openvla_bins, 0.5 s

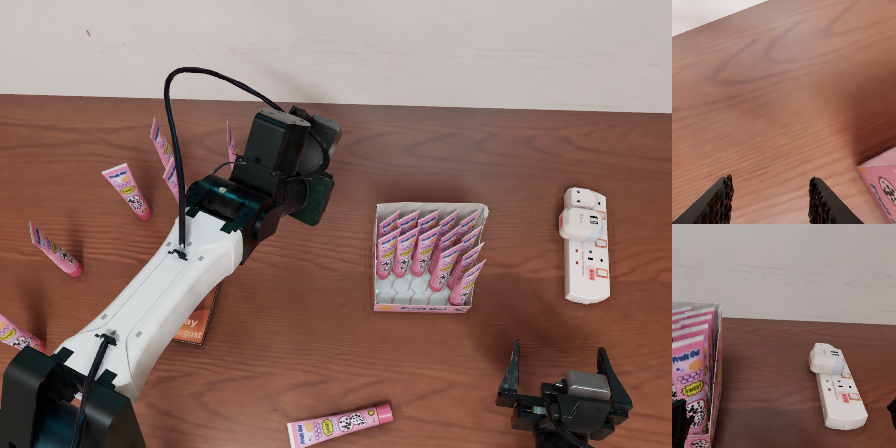R 272 161 680, 16 -86 49, 98 7 -20, 96. L -38 -65 792, 30 -21 93, 88 43 -18, 34. Camera 878, 0 -44 -90

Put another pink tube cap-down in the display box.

128 128 128 128 128 128 255 80 95 140 131 114 90 92
